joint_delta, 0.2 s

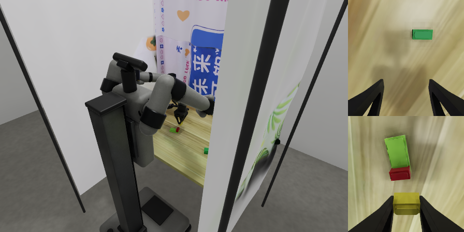R joints -53 16 -75 -98 -15 61 -71, 389 31 82, -10 1 -100, 98 18 -9, 30. L joints -52 27 -52 -67 3 49 -56, 561 182 84, 9 -15 -98, -87 -49 -1, 55. Camera -524 -661 912, 64 52 -56, 63 -77 0

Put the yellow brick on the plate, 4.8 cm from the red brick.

R494477485500494481490495 L500500500500500500500501
